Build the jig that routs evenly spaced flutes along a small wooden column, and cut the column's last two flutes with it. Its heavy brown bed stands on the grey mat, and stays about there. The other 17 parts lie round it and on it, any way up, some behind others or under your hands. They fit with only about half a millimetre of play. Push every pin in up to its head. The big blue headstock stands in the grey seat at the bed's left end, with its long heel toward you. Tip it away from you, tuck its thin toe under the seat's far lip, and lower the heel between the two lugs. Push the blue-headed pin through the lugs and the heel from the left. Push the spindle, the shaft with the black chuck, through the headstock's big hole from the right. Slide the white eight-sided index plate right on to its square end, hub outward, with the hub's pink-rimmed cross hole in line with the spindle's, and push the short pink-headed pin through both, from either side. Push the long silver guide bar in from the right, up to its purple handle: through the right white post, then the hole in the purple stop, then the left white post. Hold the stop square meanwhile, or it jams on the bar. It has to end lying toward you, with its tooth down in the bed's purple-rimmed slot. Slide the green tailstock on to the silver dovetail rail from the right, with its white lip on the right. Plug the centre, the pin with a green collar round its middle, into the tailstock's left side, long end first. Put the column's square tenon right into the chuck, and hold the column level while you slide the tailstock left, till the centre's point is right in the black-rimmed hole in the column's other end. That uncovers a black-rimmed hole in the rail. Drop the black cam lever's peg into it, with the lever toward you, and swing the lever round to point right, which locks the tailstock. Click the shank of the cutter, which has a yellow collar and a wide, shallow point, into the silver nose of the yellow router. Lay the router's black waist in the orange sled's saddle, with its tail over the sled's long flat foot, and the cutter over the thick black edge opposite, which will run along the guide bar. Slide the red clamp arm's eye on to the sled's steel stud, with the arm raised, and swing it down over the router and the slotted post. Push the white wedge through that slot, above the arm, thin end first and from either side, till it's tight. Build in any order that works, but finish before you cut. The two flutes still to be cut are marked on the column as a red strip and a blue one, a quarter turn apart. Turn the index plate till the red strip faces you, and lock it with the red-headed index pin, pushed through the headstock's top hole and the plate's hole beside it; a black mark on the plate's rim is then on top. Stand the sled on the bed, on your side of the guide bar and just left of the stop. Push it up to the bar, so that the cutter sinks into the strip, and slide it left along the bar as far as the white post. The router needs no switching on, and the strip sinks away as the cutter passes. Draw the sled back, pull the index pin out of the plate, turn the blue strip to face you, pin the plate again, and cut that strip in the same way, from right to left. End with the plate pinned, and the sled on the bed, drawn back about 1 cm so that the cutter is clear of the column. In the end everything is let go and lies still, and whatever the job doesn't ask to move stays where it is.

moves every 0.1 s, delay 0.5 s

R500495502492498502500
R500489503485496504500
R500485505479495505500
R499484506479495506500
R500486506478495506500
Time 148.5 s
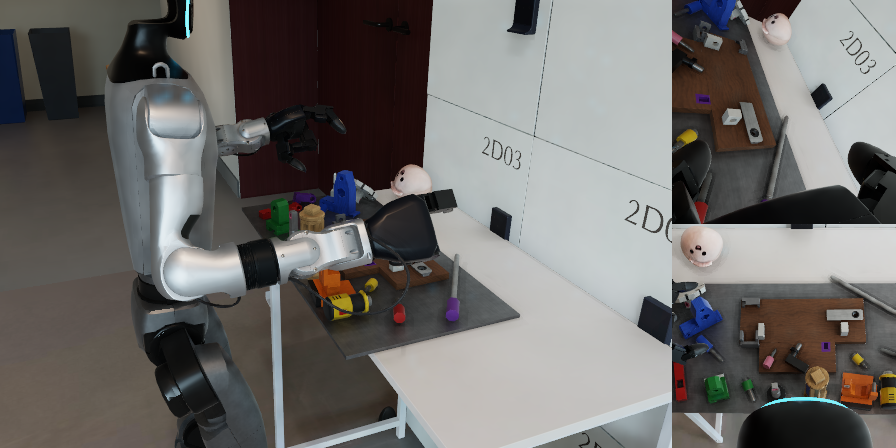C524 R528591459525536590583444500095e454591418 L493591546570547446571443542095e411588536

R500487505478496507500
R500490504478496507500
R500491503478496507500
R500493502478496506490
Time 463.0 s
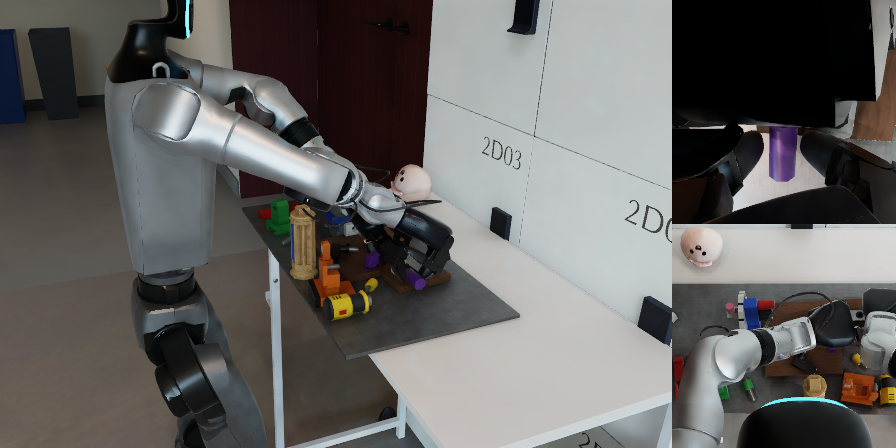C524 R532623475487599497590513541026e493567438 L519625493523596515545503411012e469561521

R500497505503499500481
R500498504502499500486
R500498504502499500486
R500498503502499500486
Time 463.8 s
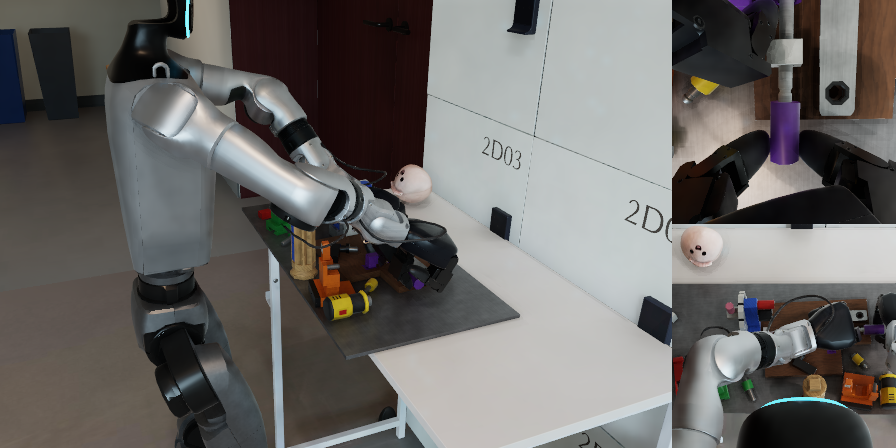C524 R532624471488597519592504540017e490569430 L518624493526595517545503411012e469561521

R500498503
R500499502
R500499502
R500499502
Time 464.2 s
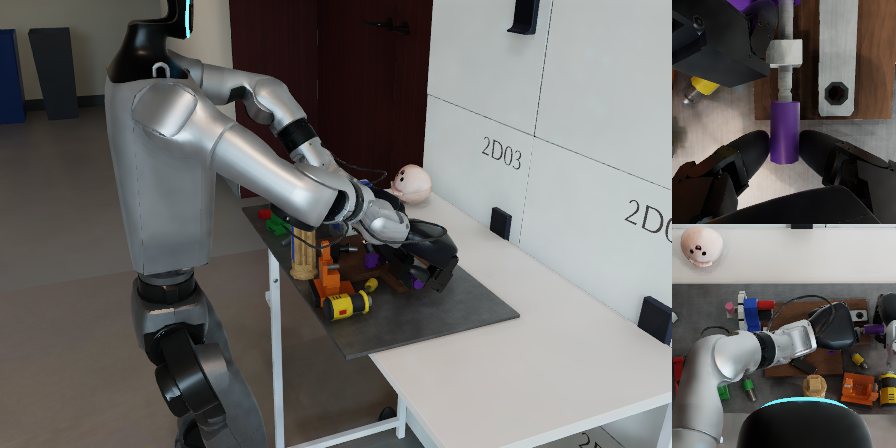C524 R532624472487597520592504540017e490569430 L518625493525595517545504411012e469561521

hold
R500500502 L501499500501499500491
R500500503 L501498499502498500491
R499500504 L501498500500500500491
R499500504 L501499500498503499491
R499499504 L501499500498502499491
R499499504 L501499500499499499491
R499499504
R499499504
R500499503
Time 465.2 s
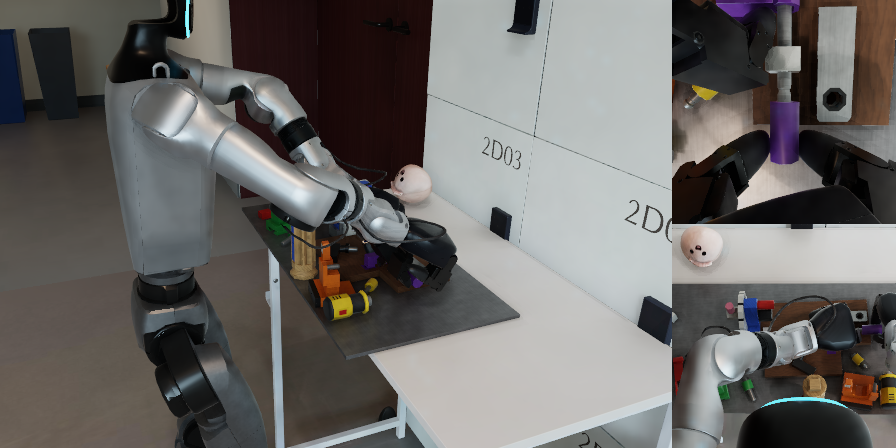C524 R532624473487597520591504540017e490570430 L518624493525595518545505411012e469561521

R500499503
R500499503
R500499502
hold
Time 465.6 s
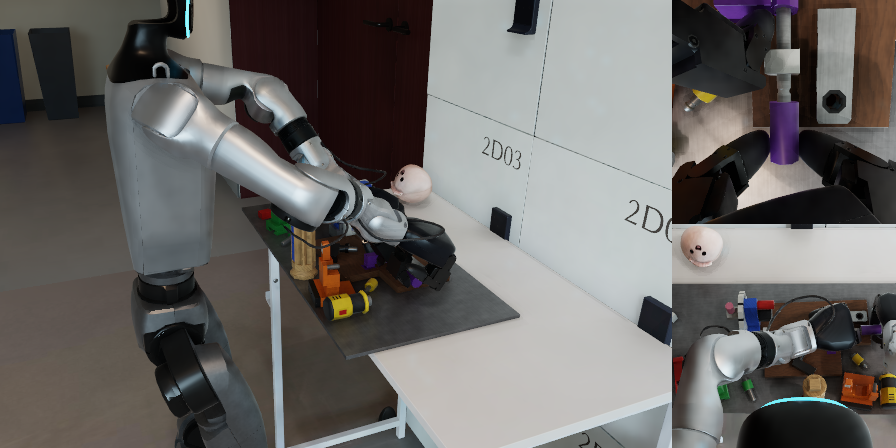C524 R532624473487597520592504540017e490570430 L518624493525595517544504410012e469561521

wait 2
R500500501 L502500500
R499500502 L502500501
R499500503 L502500501
R498500503 L502499500502501500491
R498501503 L501499500501500500491
R498501502 L501500500500500499491
R498501503 L501499500499501499491
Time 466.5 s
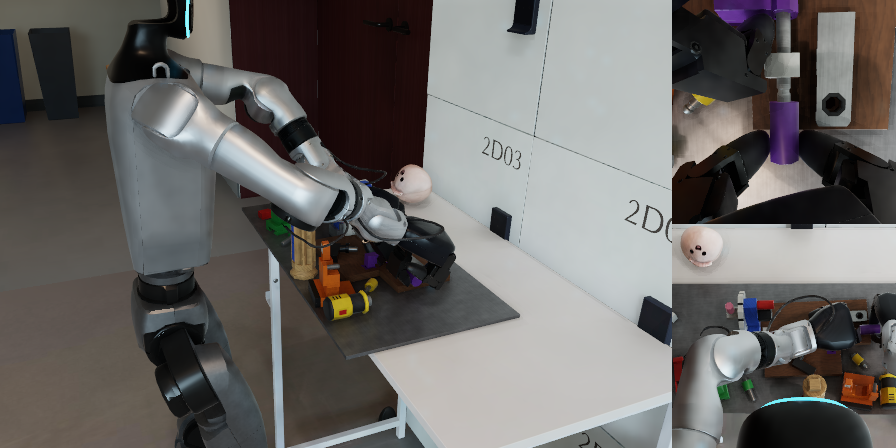C524 R532624474488597520592503540017e490570431 L518624493525595517545504411012e469561521

R498501501 L501499500498501498491
R498501501 L501499500499501499491
R498501502 L501499500501500500491
R498501503 L500500500
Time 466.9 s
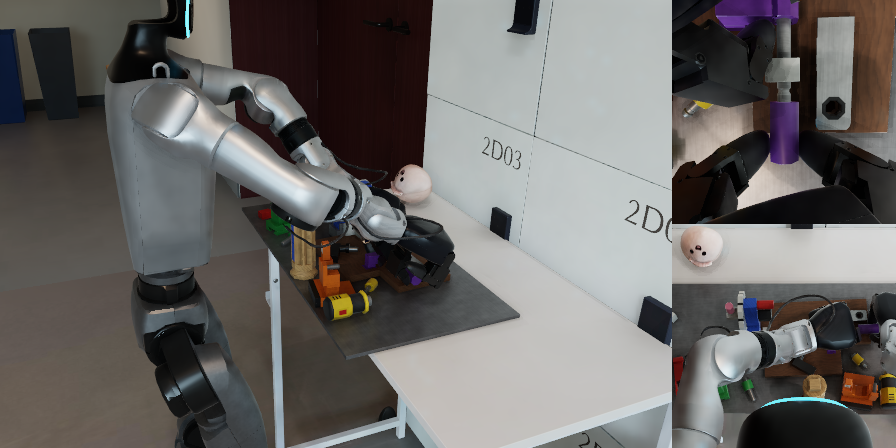C524 R532624474488597520592503540017e490570431 L518625493525595517545504411012e469561521

R497501503 L500500500503500501491
R498501503 L500499500502500500491
R497500504 L501499500500500499491
R497500504
